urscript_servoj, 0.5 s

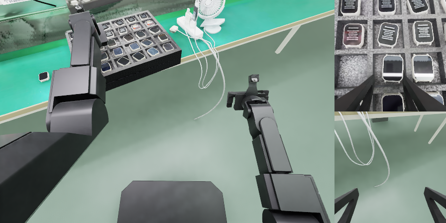R joints -5 9 -1 -87 -1 -1 33, 602 -290 -85, 85 -12 -52, -5 -99 14, 99. L joints 47 -5 6 54 -4 17 -67, 768 329 25, 52 24 -82, 42 -91 0, 45. Torso joints 80. Base. Camera 217 25 428, 50 1 -87, 1 -100 0
servoj([-0.0826, 0.1655, -0.0196, -1.5114, -0.0181, -0.0168, 0.5834]) # right
rq_move(2) # right
servoj([0.8154, -0.0866, 0.0995, 0.9462, -0.0743, 0.2913, -1.1650]) # left
rq_move(141) # left
set_torso([0.080])
set_base([0.000, 0.000, 0.0000])

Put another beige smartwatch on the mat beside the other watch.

servoj([0.8198, -0.0821, 0.0995, 0.9442, -0.0743, 0.2974, -1.1569]) # left
set_base([0.000, 0.000, 0.0001])
